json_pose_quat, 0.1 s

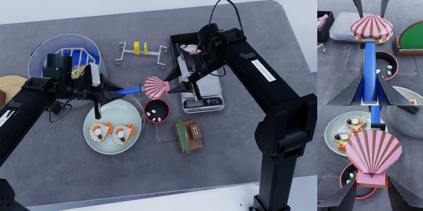R 395 -78 141, -11 78 -62, 99 14 0, 38. L 383 75 150, 10 -86 -50, -99 -11 0, 15. Camera 60 -22 763, 40 -2 -92, -10 -100 -2
{"right": {"position": [0.395, -0.078, 0.141], "rotation": [0.331, -0.591, -0.679, -0.284], "gripper": 0.038}, "left": {"position": [0.383, 0.075, 0.150], "rotation": [0.332, 0.646, -0.579, 0.371], "gripper": 0.015}}

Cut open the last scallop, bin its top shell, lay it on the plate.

{"right": {"position": [0.404, -0.090, 0.136], "rotation": [0.314, -0.606, -0.675, -0.281], "gripper": 0.000}, "left": {"position": [0.387, 0.129, 0.149], "rotation": [0.316, 0.672, -0.560, 0.368], "gripper": 0.000}}
